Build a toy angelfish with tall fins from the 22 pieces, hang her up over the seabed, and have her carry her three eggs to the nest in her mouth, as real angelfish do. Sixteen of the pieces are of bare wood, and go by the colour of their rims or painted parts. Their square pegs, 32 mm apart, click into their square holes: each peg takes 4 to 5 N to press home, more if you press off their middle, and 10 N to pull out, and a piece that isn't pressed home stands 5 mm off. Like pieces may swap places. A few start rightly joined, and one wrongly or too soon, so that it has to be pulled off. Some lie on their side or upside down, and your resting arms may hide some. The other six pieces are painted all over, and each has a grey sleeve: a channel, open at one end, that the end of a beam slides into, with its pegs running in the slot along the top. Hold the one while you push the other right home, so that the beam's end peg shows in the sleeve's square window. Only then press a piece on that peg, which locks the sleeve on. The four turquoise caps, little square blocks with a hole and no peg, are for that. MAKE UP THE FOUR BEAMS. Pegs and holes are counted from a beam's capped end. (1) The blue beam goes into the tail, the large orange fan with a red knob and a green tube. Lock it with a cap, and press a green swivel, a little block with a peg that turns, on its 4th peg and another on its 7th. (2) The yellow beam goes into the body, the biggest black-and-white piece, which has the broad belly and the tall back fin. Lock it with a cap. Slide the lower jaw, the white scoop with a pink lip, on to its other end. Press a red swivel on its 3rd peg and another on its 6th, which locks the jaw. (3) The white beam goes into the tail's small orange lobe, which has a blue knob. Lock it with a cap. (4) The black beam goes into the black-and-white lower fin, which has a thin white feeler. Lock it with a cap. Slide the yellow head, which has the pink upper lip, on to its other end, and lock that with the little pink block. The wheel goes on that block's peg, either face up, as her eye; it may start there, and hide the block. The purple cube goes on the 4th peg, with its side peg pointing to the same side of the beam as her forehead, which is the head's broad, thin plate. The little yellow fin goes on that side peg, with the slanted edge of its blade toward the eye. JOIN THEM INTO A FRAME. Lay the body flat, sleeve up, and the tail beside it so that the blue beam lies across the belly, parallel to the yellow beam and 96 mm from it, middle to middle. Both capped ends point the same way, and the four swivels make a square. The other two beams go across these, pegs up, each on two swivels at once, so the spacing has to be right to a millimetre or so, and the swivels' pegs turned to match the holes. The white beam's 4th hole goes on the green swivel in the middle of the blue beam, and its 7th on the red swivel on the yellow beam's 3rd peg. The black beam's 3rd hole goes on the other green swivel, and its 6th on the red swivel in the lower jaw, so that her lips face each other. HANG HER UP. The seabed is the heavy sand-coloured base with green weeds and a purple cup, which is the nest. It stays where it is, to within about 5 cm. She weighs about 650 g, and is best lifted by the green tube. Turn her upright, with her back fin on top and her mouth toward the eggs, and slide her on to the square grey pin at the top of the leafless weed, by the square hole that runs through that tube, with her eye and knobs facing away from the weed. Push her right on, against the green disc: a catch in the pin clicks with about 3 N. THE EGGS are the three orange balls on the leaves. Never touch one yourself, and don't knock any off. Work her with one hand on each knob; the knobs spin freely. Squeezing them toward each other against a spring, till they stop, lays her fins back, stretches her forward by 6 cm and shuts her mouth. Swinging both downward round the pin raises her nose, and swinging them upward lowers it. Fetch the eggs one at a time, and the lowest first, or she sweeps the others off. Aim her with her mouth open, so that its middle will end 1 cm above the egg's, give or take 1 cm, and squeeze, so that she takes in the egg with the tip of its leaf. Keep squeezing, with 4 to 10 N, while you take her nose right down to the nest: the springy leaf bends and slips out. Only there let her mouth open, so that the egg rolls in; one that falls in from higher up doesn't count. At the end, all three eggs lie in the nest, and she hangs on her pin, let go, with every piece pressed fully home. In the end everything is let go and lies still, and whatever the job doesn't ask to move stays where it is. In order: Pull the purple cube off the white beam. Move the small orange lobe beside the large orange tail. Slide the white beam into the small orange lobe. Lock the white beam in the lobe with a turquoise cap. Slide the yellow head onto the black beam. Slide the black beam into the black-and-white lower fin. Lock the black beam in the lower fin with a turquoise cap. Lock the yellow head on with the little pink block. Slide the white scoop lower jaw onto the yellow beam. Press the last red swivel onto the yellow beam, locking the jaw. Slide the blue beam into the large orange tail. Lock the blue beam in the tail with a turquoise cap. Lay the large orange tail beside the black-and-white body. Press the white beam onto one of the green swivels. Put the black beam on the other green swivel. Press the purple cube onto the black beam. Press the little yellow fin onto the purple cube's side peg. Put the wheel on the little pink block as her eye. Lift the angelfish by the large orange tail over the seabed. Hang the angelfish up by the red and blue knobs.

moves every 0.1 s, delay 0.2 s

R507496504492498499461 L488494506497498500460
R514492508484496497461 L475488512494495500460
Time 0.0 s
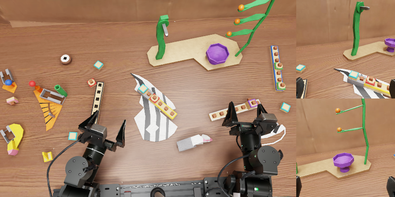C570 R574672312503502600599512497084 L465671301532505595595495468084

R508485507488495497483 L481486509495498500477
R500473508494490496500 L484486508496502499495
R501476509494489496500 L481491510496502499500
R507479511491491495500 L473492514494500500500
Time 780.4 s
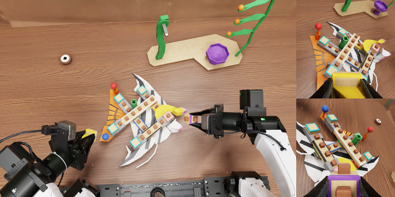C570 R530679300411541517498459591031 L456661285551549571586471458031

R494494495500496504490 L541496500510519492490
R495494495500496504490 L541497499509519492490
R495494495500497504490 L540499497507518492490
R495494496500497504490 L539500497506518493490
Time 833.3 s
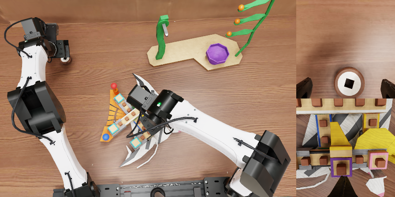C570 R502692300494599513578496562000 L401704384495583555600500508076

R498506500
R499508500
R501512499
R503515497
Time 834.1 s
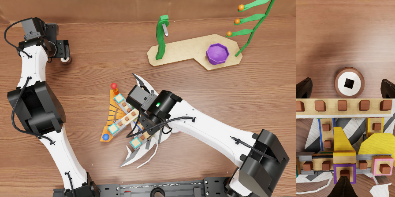C570 R501694301492599514578498562000 L401704384495583555600500508076

R504507497498498498500
R503507497
R503507497
R503506497
R503506497
R503506497
R503506497
R503506497
R503506497
R503505497
R503504497
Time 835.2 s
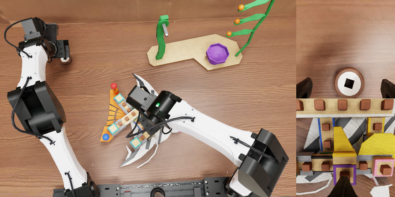C570 R501695301493599513577497563000 L401704384495583555600500508076

R502502498
R501502499
R501501499
R501501499
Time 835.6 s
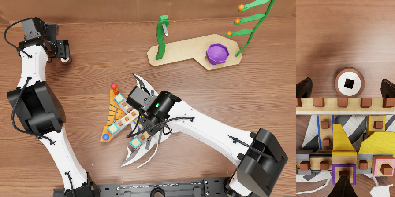C570 R501696300493599512577498564000 L401704384495583555600500508076

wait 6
R502504499
R502508500
R501507500
R499504501
R505516496497500498500
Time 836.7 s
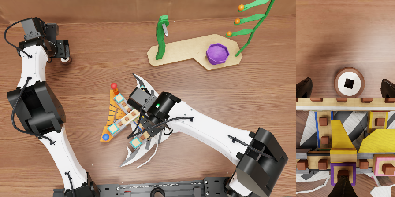C570 R502697300494599511577497564000 L401704384495583555600500508076

R511529490494500494500
R511529490494500494500
R515535486492500491500
R518538482489500489500
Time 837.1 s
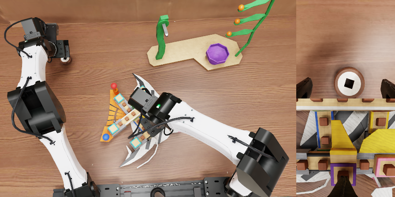C570 R503699299494599511577498564000 L401704384495583555600500508076

R518538482489500489500
R517536483490500489500
R516535484490500489500
R516535484490500490500
R512528488493500492500
R507519493496500495500
R503511498498500497500
R498504502501500500500
R498497502
R497491503501500500500
R497483503
R496475504
R492477507503500503500
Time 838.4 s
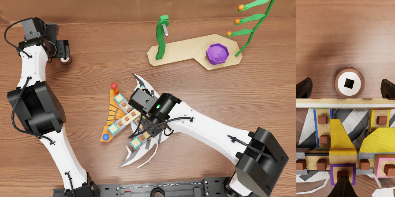C570 R504699298495599509577498564000 L401704384495583555600500508076

R490481509504500504500
R492486507504500504500
R492486507504500503500
R493487506503500503500
